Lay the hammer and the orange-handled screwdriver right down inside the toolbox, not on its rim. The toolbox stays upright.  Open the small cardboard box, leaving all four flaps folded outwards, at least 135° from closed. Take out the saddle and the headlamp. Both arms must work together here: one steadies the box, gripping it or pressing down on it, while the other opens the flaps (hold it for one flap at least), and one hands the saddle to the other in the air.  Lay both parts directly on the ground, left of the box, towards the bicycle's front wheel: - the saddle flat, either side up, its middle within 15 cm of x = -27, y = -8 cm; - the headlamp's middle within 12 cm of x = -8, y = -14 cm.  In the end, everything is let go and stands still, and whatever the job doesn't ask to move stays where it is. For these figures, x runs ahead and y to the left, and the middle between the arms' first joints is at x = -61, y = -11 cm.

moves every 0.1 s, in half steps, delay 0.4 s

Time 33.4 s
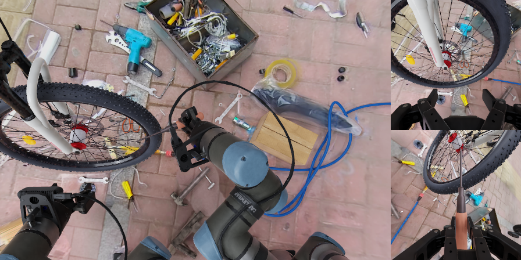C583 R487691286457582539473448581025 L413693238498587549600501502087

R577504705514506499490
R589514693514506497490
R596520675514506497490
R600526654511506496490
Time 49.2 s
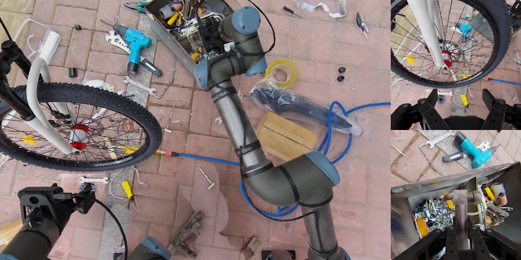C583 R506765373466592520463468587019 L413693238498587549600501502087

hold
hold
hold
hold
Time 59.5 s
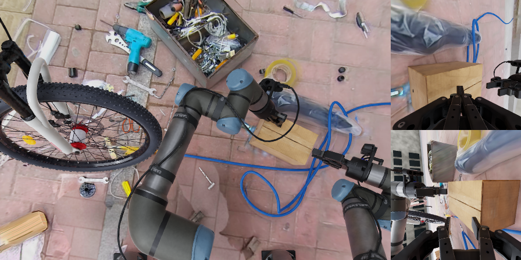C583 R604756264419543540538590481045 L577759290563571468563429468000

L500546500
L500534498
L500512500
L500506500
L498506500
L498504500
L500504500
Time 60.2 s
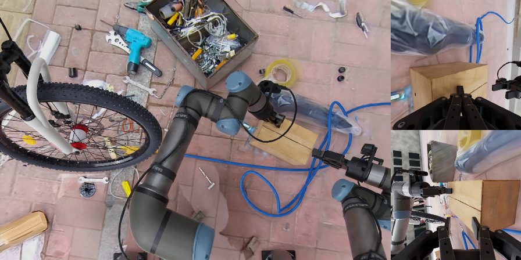C583 R604756264419543540538590481045 L577764290563571469563429468000

L500504500
L500504500
L498506500
L498506500
L500504500
L500504500
L500504500
L498506500
R493508503500500500540 L498506500
R487516507500500500540 L500504500
R483522509500500500540 L500504500
R489516506500500500528 L500504500
R494508501500500500515 L498506500
R498504498 L498506500
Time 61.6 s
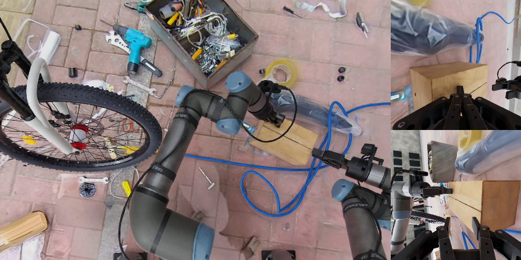C583 R604756265419543540538590481059 L577764290563571468563429468000

R492504501 L500504500
R487502505 L500504500
R485500505 L500504500
R489496504 L498504498
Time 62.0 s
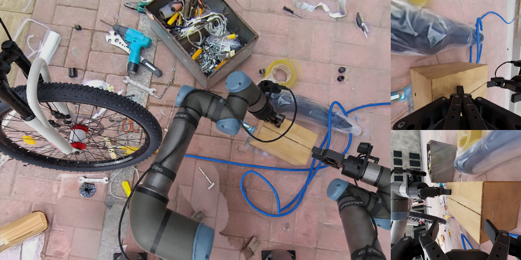C583 R602758266419543540538590481087 L577764290563571468563429468000

R491494504 L498504498
R491492504 L498504498
R492486501 L500504498
R492482500 L500504498
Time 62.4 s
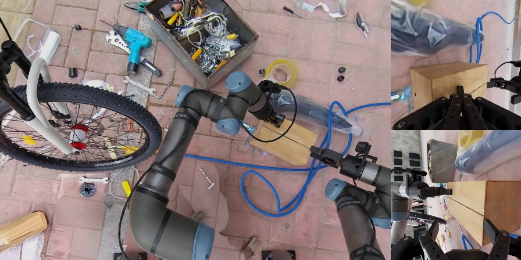C583 R601758267419543540538590481087 L577764290563571468563429468000

R491474498 L500506498
R491468496 L500506498
R491468496 L500506498
R493480497 L500506498
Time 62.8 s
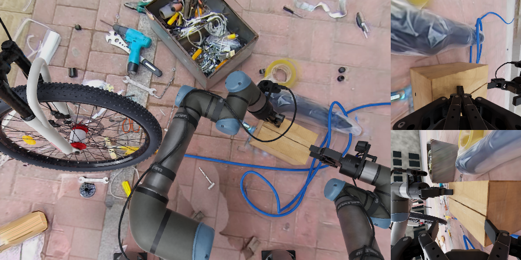C583 R600756267419543540538590481088 L577764291563571469563429468000

R496492501 L500506498
R496496503 L502506498
R496496503 L500506498
R496498501 L500506498
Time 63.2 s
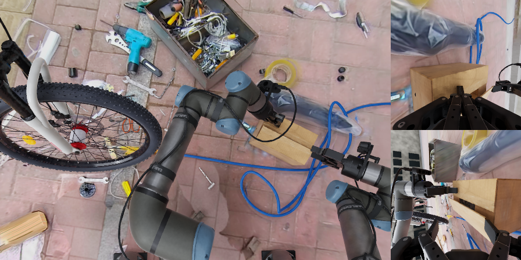C583 R599751266419543540538590481088 L577764291563571469563429468000

R496498501 L502506498
R496498501 L502506498
R496498501 L502506498
R496498501 L499506496
R496498501 L499506496
R496498501 L499506496
R496498501 L502506498
R496498501 L502506498
R504498497500502502500 L500506498
R511500496 L499506496
R512512500 L499506496
R509524504 L500504498
R506532509 L500504498
R503522506 L500504498
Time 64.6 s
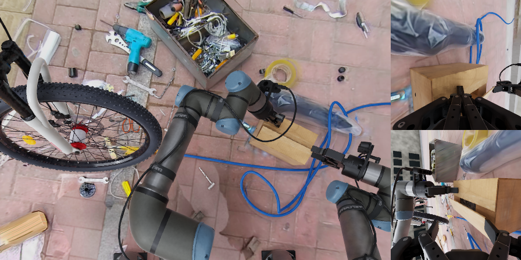C583 R599751266419543541538590481088 L577764291563571469563429468000

R493510507 L500504498
R481500510 L500504498
R474494511 L500504498
R473488507 L500504498
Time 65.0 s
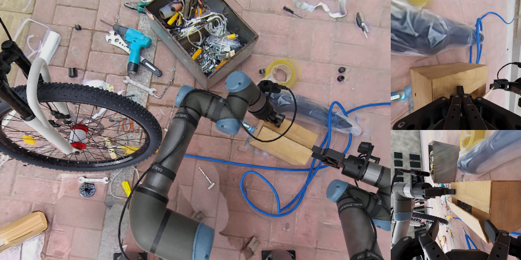C583 R601755267419542541538591481087 L577764291563571469563429468000

R478486504 L500504498
R483480495 L500504498
R488478490 L500504498
R487472486 L500504498
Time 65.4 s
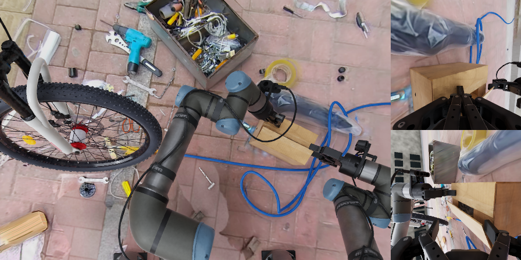C583 R598754268419542541538591481087 L577764291563571469563429468000

R490478490 L500504498
R489484484 L500504498
R487490476 L500504498
R484490470 L500504498
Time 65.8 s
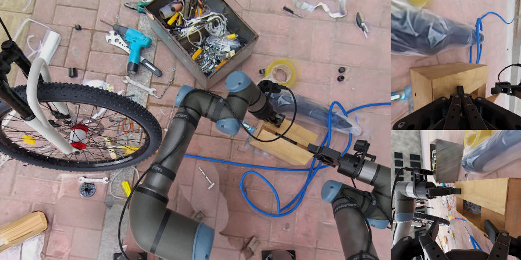C583 R595751268419542541538591481087 L577764291563571469563429468000

R484490470 L500504498
R487490476 L500504498
R487498474 L500504498
R485504472 L500504498
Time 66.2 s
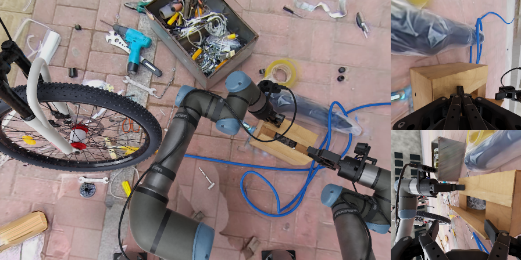C583 R594747265419542541538591481087 L577764291563571469563429468000

R482508469 L500504498
R482506471 L500504498
R484506470 L500504498
R487506474 L500504498
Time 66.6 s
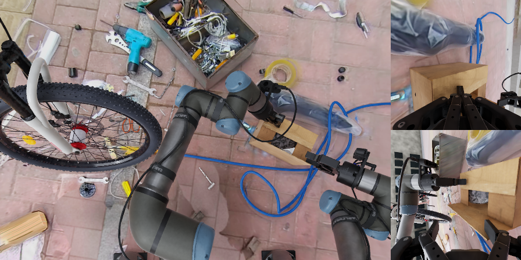C583 R591746260419542541538591481087 L577764291563571469563429468000

R487512476 L500504498
R488518478 L500504498
R487522476 L500504498
R487522476 L500504498
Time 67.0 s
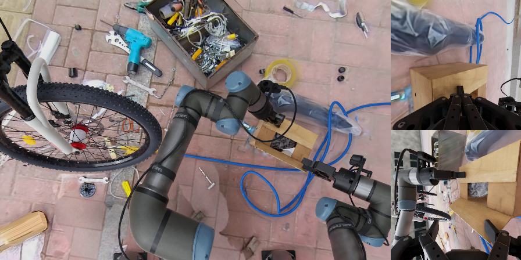C583 R588747255419542541538591481087 L577764291563571469563429468000

R488520478 L500504498
R495504487 L500492498
R501486496 L500480498
R507472503 L500470498
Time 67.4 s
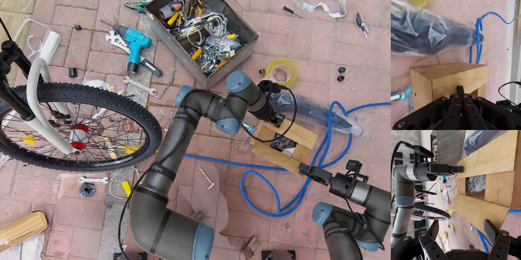C583 R587750251419542541538591481087 L577764291563571469563429468000

R507478503 L500466500
R506490501 L500470500
R504498499 L500474500
R504498499 L500476500
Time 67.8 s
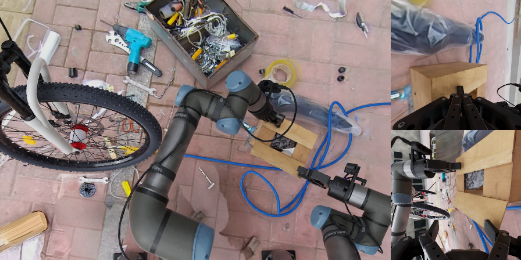C583 R586750249419542541538591480087 L577763290563571468563429469000

R504498499 L500478500
R504498499 L500480500
L500482500
R502498502 L500482500
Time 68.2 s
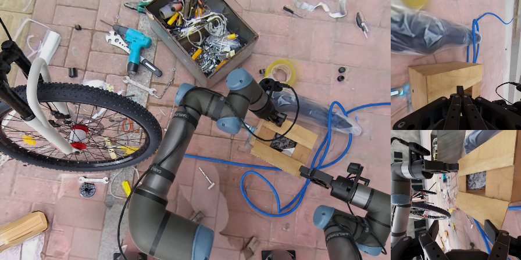C583 R587748249419542541538591480087 L577758290563571468563429469000

R502498502 L500484500
R504498501 L500484500
L500486500
L500486500
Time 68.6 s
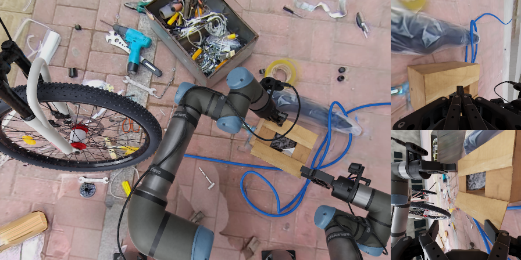C583 R587747249419542541538591481087 L577756290563571468563429469000

L500488500
R502498500 L500488500
L500488500
L500488500
